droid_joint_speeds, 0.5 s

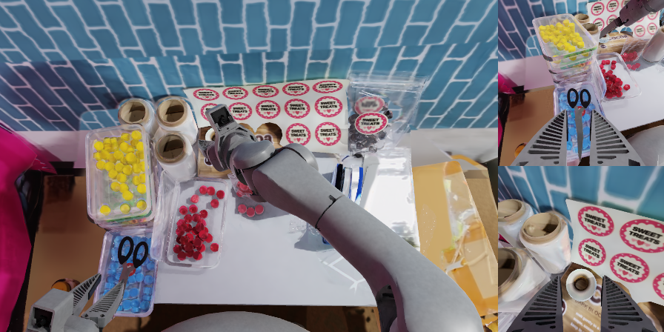R joints 22 -17 -86 -60 89 -39 -17, 730 39 73, 55 31 -78, 50 -87 0, 72. L joints 88 57 -29 -150 -100 58 47, 389 238 127, 62 -15 -77, -24 -97 0, 41. Base. Camera 314 -74 954, 36 4 -93, 0 -100 -4

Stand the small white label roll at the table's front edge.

[-0.02, 0.02, -0.01, 0.05, -0.02, 0.03, 0.03, 0.41, 0.00, 0.00, 0.00, 0.00, 0.00, 0.00, 0.00, 0.65, 0.000, 0.000, 0.000]
